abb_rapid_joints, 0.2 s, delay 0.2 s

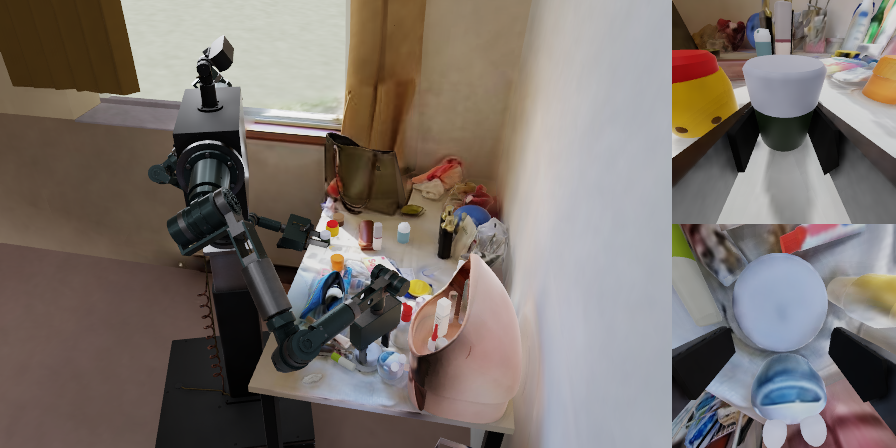R joints -60 42 46 -101 54 91 -86, 395 -384 41, 0 1 -100, 84 55 1, 79. L joints -38 -108 115 -105 12 -13 21, 326 185 15, 93 -26 -26, -27 -96 0, 37. Camera 149 -1369 1162, 11 82 -56, 99 -14 0
T_ROB_R: MoveAbsJ [-60.1,42.1,45.8,-101.2,54.4,90.7,-86.0], vmax, fine, tool0;
T_ROB_R: g_MoveTo 79.4;
T_ROB_L: MoveAbsJ [-37.8,-107.9,115.5,-105.2,12.2,-13.0,20.9], vmax, fine, tool0;
T_ROB_L: g_MoveTo 36.9;

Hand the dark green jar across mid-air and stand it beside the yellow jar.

T_ROB_R: MoveAbsJ [-60.5,42.8,45.4,-100.2,53.4,90.1,-85.9], vmax, fine, tool0;
T_ROB_R: g_MoveTo 79.6;
T_ROB_L: g_MoveTo 32.3;
